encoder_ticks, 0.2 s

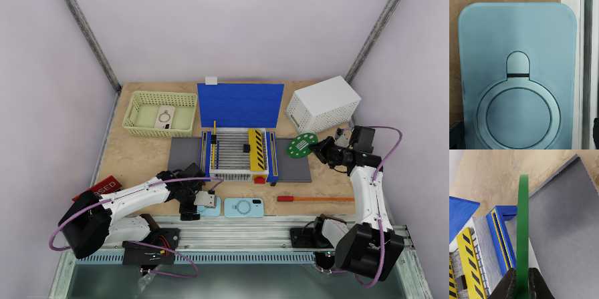R joints -17 60 46 -40 -38 33, 282 -282 176, 62 44 -64, -33 -60 -73, 6. L joints -47 68 31 -42 12 43, 112 136 27, -2 -28 -96, -100 2 2, 86. Camera -166 25 949, 50 1 -87, 0 -100 -1
1852,2726,2574,1590,1620,2426,6,1511,2820,2404,1570,2188,2542,86

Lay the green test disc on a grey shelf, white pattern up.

1854,2722,2539,1592,1557,2497,0,1512,2849,2389,1621,2183,2548,86
